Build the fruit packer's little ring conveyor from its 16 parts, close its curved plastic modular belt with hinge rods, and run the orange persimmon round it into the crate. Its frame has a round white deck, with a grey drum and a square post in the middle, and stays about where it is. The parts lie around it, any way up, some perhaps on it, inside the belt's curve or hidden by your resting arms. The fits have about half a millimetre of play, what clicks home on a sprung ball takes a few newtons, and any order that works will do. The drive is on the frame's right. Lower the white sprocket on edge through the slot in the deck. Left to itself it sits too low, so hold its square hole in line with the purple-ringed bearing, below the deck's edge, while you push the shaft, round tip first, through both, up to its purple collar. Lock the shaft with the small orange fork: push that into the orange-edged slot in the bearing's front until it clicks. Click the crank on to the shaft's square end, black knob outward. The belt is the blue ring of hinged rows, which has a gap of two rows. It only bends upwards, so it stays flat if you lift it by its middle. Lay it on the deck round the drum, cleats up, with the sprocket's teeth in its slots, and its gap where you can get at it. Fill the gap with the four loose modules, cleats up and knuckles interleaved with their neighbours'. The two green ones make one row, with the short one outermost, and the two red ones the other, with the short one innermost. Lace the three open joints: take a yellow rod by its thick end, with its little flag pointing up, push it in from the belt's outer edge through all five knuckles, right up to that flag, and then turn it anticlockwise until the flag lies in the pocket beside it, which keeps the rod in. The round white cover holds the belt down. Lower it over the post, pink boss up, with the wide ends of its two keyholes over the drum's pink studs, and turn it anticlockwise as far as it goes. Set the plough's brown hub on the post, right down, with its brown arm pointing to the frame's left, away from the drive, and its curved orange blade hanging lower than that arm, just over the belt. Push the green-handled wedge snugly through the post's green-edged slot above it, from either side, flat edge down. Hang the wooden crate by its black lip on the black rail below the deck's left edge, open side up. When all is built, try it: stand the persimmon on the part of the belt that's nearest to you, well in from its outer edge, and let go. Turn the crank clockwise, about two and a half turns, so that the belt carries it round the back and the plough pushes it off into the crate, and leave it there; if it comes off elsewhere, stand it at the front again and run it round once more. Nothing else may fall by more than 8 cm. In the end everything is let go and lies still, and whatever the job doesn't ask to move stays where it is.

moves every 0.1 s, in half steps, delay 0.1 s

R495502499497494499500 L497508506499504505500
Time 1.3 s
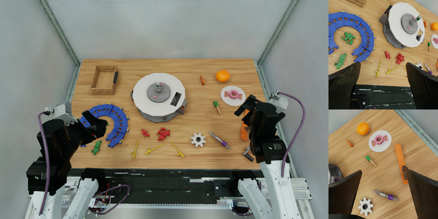C560 R587675352536540584584524452088 L435664334512544589589456510087

R489506497495488496500 L495514512497508511500
R476512495491476493500 L489530525495518524500
R468516493488464488500 L489538537496528533500
R463520492485456486500 L482544545497536539500
R457524490484452484500 L481538551501544541500
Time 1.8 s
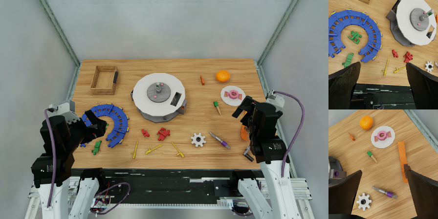C560 R583677352526544586591520463088 L431673337510553584594468509087

R458524488484450484500 L475532552508548542500
R457522486486450485500 L470530552514552543500
R456520484489450485500 L465530551518554543500
R459518485490452487500 L465526548520554539500
R467514487493462488500 L477510539521546532500
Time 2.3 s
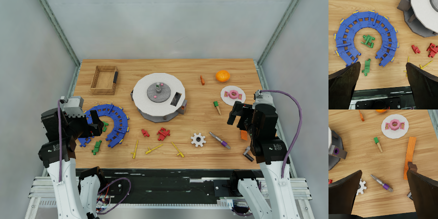C560 R576680350505550587599510489088 L423684345515559580599489490087

R469514486494460490500 L494494529520536523500
R465512483496456489500 L507482519518526515500
R461512481497454490500 L510480513517518509500
R461510481498456489500 L508482509514514504500
R465510483499460491500 L510484508511510503500
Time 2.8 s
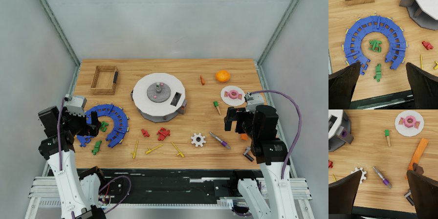C560 R570682347487553584599505512088 L421686348519557580597498478087

R475508489500470493500 L509484507510508501500
R478506490500474496500 L506486506510508501500
R481506491500476496500 L506486506510506501500
R480504489500476496500 L507486505510508501500
R480504489501474495500 L507486505507506500500
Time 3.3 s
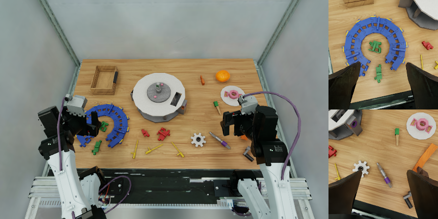C560 R566683346476554581596502527088 L421686348520557580597498477087

R482502490502478496500 L507486505507506500500
R486502492501484497500 L507486505507506500500
R493502495502490499500 L506486506507506500500
R495502496500494500500 L506486506507506500500
R496500498 L506486506507506500500
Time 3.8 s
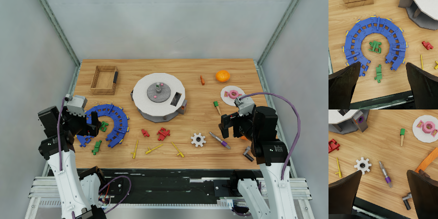C560 R564683345471554579594500535088 L421686348520557580597498477087

L506486506507506500500
L506486506507506500500
L505488504507504500500
L503488505507504500500
L502490503505504501500
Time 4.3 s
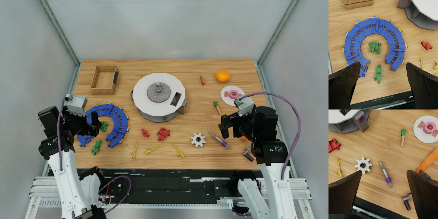C560 R564683344470554579594501535088 L421685348521556580597498475087

L502490503505502501500
L502490503
L501490502
L501492502
L501492502
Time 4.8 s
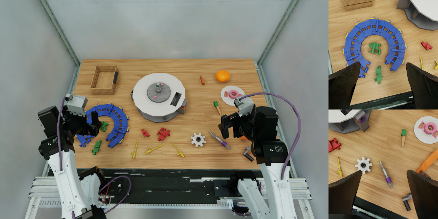C560 R563683344469554578593501536088 L422685348522555581597499475087

L501492502
L501492502
L501492502
L501492502
L501492502
L501492502
L501492502
L501492502
L501492502
L503494501
L503496501
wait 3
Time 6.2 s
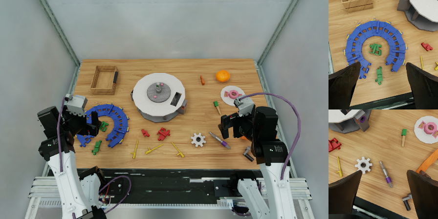C560 R563683344469554578593501536088 L422684348521554581597500475087

hold
R494508501495502499500
R488518500486504496500
R477538500473508493492
R470554501461516493492
R470562504453524491488
R474558506453530488494
R475546508457532486490
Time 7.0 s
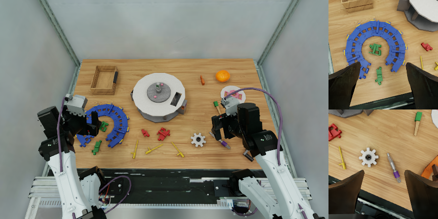C560 R555697343473574561593505536075 L422684348521554581597500475087

R474540511460532487494
R473536509461532488490
R470540508461532488494
R466544506458530488490
R464544505458528488494
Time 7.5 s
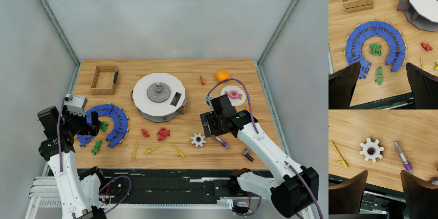C560 R549709343487592537597505523063 L422684348521554581597500475087

R465540504461526488490
R469534502466522490494
R472526500472518491495
R481510499483514494500
R480506498485512495494
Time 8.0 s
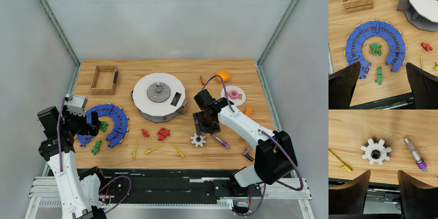C560 R544718344496599515599502511053 L422684348521554581597500475087

R482502497486510496494
R478504499484508496500
R480506498484508496500
R481506495484506496500
R483504494486506496500
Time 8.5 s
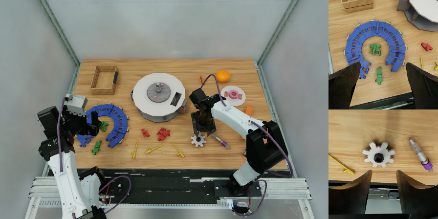C560 R541721344499600508600501507047 L422684348521554581597500475087

R483504494486506496500
R485500495489506497500
R488496495492504498500
R493490495496504498500
R493488495
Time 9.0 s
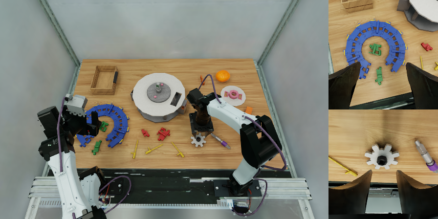C560 R540723344499600503600501506047 L422684348521554581597500475087

R494490497
R494490497
R494490497
R494490497
R494490497
R495490496
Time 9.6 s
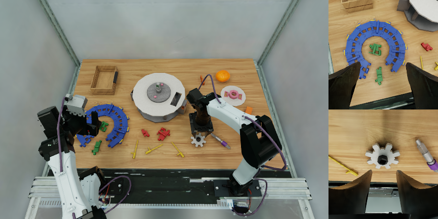C560 R539723344499600503600501505047 L422684348521554581597500475087

R498494497
R502498496
hold
hold
hold
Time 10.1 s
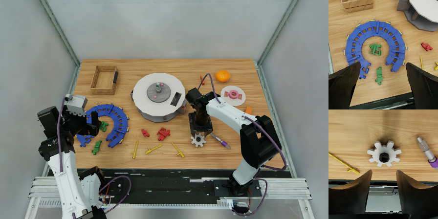C560 R539722343500600502600500504047 L422684348521554581597500475087

hold
R502508499
R502514499497502499500
R502526499
R503534498
R502536496
R503536494
R502534496
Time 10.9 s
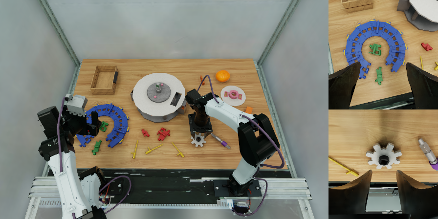C560 R539725343501600500600499504047 L422684348521554581597500475087

R502534499
R502532499
R502532496
R502530496
R504524495
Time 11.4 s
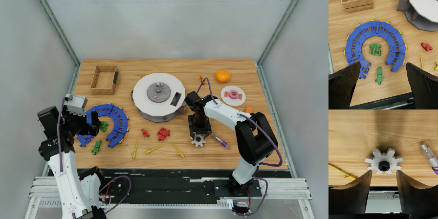C560 R539729343501600500600499504047 L422684348521554581597500475087

R502520496
R504516495
R503514494
R505514493
R505514493
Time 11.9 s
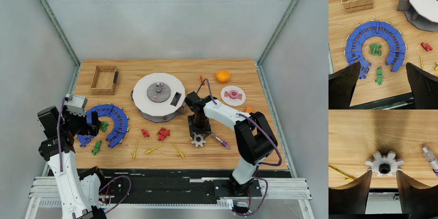C560 R539729344500600501600500504047 L422684348521554581597500475087

R505514493
R505514493
R505512493
R502510496
R502510496
R502508496
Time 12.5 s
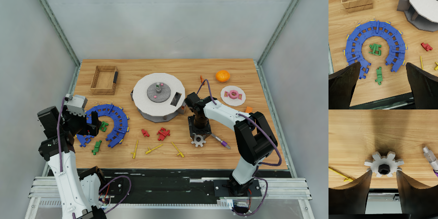C560 R539730343500600501600500504047 L422684348521554581597500475087

R504508495
R504508495
R504508495
R503508494
R503508494
R502508496
R502506499
R502504499
R501504497
R501504497
R501504497
R502504499
R501504497
R501504497
R501504497
R502504499
R502504499
R502504499
R501504497
R501504497
R501504497
R502504499
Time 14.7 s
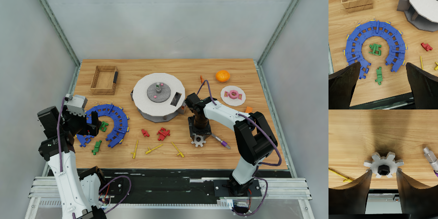C560 R539731343501600500600499504047 L422684348521554581597500475087

hold
hold
hold
R501500497500500500460
R501498497500500500460
R502498499500500500465
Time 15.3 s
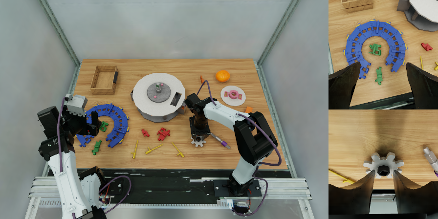C560 R539731343501600500600499504023 L422684348521554581597500475087

R500496500501500502478
R500496500501500502478
R500496500500500500478
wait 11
R498486501 L512504500505506504500
R498474501 L525508499507510508500
R498448501 L552518497516518516493
R499426503 L569530495521520525493
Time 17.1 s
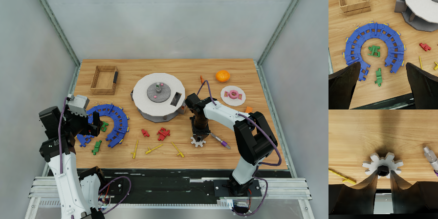C560 R539730342501600499600499504023 L426684348526551582595503468086

R499434503 L545528497517510520495
R491432505500492504490 L537524504519506521495
R484436505494484506490 L530520512523500524495
R486450504494484506490 L525528511517500520500
R477468511491472508490 L533526509520502523494
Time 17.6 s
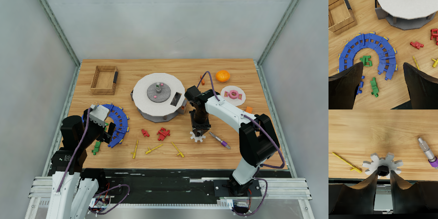C560 R536717346497600503600503506023 L444689344540545580583520448076

R473490509485462506490 L525518515528496523495
R477498509485466506490 L522518515524496521500
R469498514487462510490 L530520512527498522495
R464494514488458512490 L530514520529496522495
R469492514490464511490 L522510517526496520500
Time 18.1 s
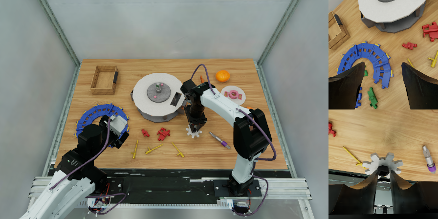C560 R531716350493600495597508522023 L453693344543539582575536444067

R464496514491460512490 L532514516528500523494
R462498511487456514490 L534514522533500525494
R470498508490464511490 L529514518527500522500
R463502512489460513490 L540516513530506524495
R462502511487458514490 L542508517535504524495
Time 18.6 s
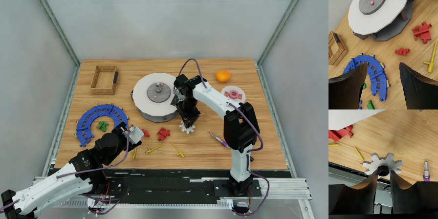C560 R525716354488599490591515539023 L464698343547536581563550441060

R468498509489464513490 L534504515530504520500
R479500500492474510490 L544510511529508522495
R495498487493484504490 L546504515535508521495
R499494487495488503490 L537500511530506515500
R498496492498490504490 L548506507532512519494
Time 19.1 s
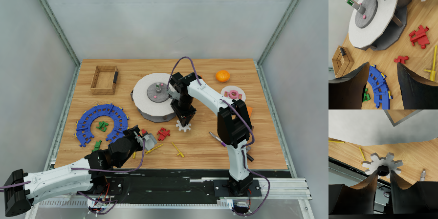C560 R521717356486598485585520549023 L476703343553532578546567441052

R496496493498492504490 L553506508534514522495
R496496493498492504490 L538498510531510514500
R496496493498494504490 L550500506532514516495
R496496493498494504490 L552500506533516518495
R496496493498494504490 L543492507529512511500
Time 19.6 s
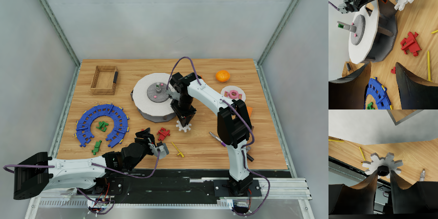C560 R521717356486598485584520550023 L487708343558529576530579447043

R496496493498494504490 L552500502531514517494
R496496493498494504490 L562490503534518515495
R497496495497494502490 L551492500528514512500
R497496495 L559490502530518515495
R499498498 L574476503534520510495
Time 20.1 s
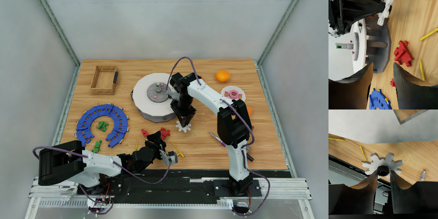C560 R521716355485597483583522551023 L495714342562530572510589455037

L566474506529518506500
L566486501528518512494
L557480502527518510494
L563482500527518510500
L547486501521514508500
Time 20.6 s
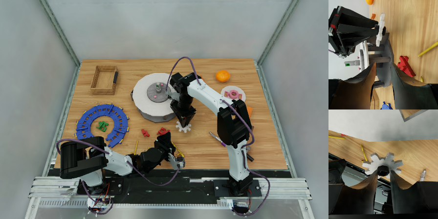C560 R521716355485597483583522552023 L507716342569527567496594466028

L538486501520512507495
L533486501517510506495
L533488501516510504500
L531490501515508505500
L526490501514506504500
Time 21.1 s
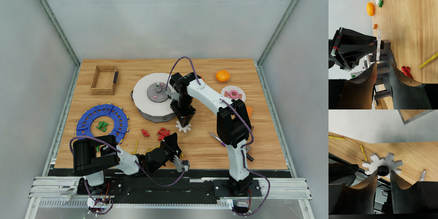C560 R521716356485597483583522552023 L513717342572527564488596473023

L525488499514506504500
L523490500514506504500
L523490500512506505500
L519490501511504503500
L513486502509502499500
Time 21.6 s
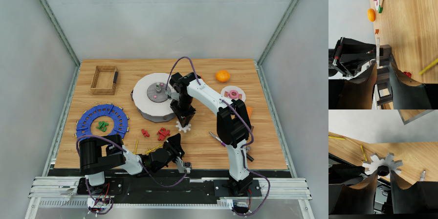C560 R521716356485597483583522552023 L517717342574527562484596478023

L508488502506500499500
L505488501
L504488502
L504488502
L504488502
L504488502
L504488502
L504490502
L502492503
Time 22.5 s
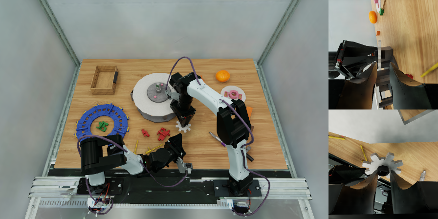C560 R521716356485597483583522552023 L518717342575526561484597480023

L500496504
L498498504
L498500504
L498500504
L498500504
L498500504
L498500504
L498500504
L498500504
hold
L500500507
L503498512501498502500
L509500520
L516502523
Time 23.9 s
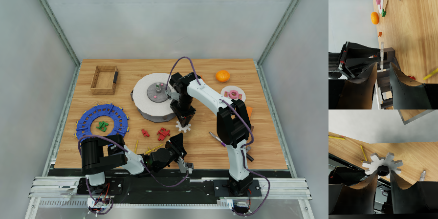C560 R521716356485597483583522552023 L520715342575524562485597481023

L515510526500498504500
L512514521
L511514515
L510514513
L509512511
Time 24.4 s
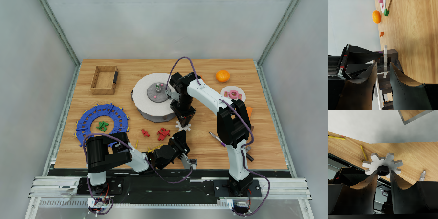C560 R521716356485597483583522552023 L522715346574523564485597482023

L509512511
L509514511
L505514509
L501514506499502505500
L499512503
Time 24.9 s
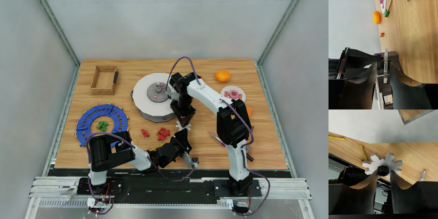C560 R521716356485597483583522552023 L524716348574523564485597482023

L499512503
L499510503
L499508503
L499506503
L499506503
L499506503
L499506503
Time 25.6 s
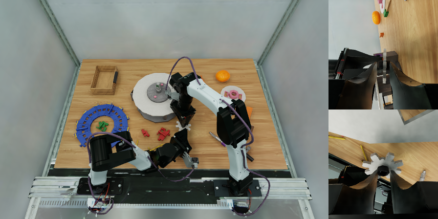C560 R521716356485597483582522552023 L524716348574523564484597482023

L500506500
L499506498
L499504498
L499504498
hold
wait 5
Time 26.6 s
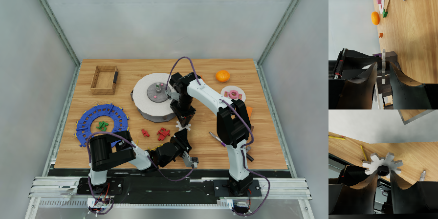C560 R521716356485597483582522552023 L524717348574524563483597482023

hold
hold
hold
L500500500500500500476
L500500500500500500476
L500500500500500500486
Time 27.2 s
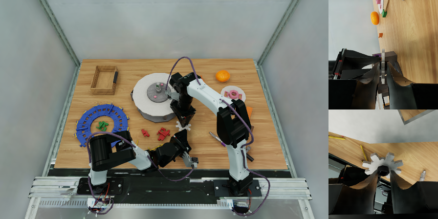C560 R521716356485597483582522552023 L524717348574525563483597482006

L500498500500500500495
L500498500500500500495
L500498500500500500495
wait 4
R500500500500500500514
R499500498500500500509
R500500500500500500508
L500496500
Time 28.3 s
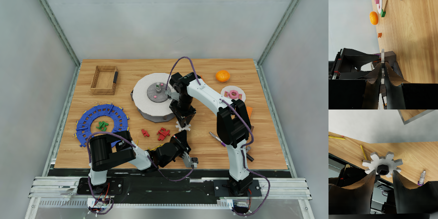C560 R521716356485597483582522552032 L524718348573526563481596481006

L503492501
L503492501
L503492501
L503492501
L503492501
L503492501
L503492501
L503492501
L503492501
L502494499
L500494500
L500494500
L500494500
L500494500
L502494499
L500494500
L500494500
L500494500
L500494500
L500494500
L500494500
L500494500
L500494500
L500494500
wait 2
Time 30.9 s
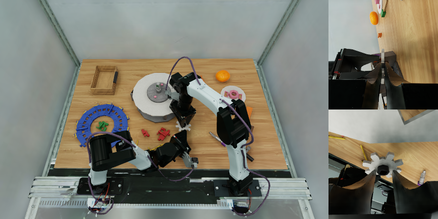C560 R521716356485597483582522552032 L524718348573526563482597481006

hold
hold
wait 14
R500494500
R501490502
R504476502
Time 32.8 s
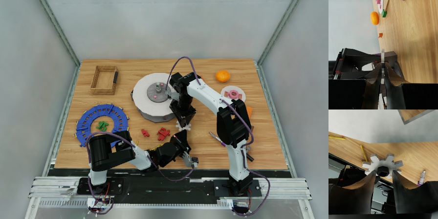C560 R521716356485597483582522552032 L524717348574525563483597482006

R506464506
R515448503503500501500
R525438499505498501500
R554450485517498509500
R574454475531498517500
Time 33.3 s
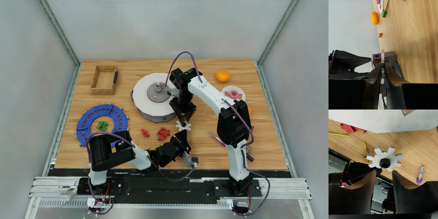C560 R522709356484597484582522553032 L524717348574525563483597482006

R586458466544496523500
R581462476556494528500
R568478490559492530500
R567492496558492528500
R566504498557492529500
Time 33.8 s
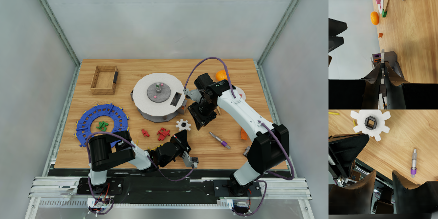C560 R540702345471595509580519557032 L524717348574525563483597482006

R566512498558490528500
R562524499557490527504
R557534499556488525500
R536530509546486519500
R534536510545486518500
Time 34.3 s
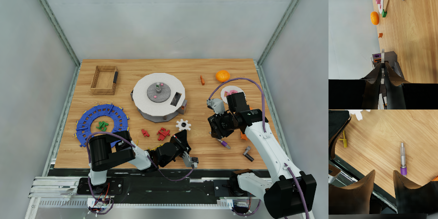C560 R556707339458584534578514560035 L524717348574525563483597482006

R533542509545484518500
R537544504542488517500
R541544499545486518508
R536538502547482517508
R534542499544482516505
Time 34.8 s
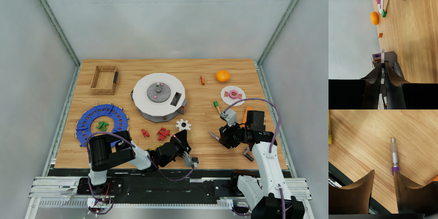C560 R565717337451572549578510562042 L524717348574525563483597482006

R515526503537482511500
R509518504536480509500
R507516505533482509500
R512522500528486509500
R509522495523488507500
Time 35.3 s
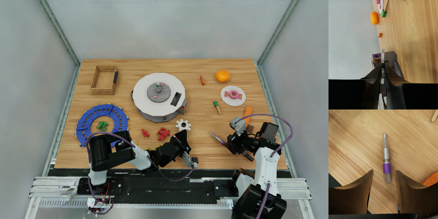C560 R571721336446560558575504566042 L524717348574525563483597482006

R501518495520488507500
R499516494518488508500
R497516490517490509500
R496518489513492511500
R495518487512494509500
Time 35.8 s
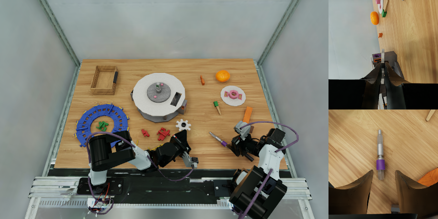C560 R575724336443555561573500568042 L524717348574525563483597482006

R491512489511494507500
R486508492510494508500
R484504493505496509500
R482504492503498510500
R483504491502500511500
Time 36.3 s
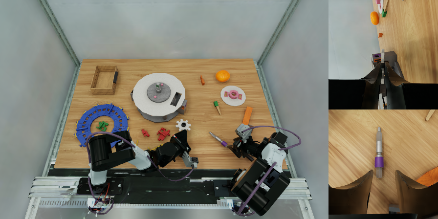C560 R576725336441553562571497570042 L524717348574525563483597482006

R484504493502500511500
R484504493501500509500
R484504493501500509500
R484504493501500509500
R484504493501500509500
R484504493501500509500
R484504493501500509500
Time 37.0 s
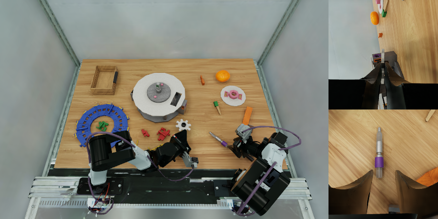C560 R575725336441552562571497570042 L524717348574525563483597482006

R486504492501500509500
R491502496501500506500
R495500499
hold
hold
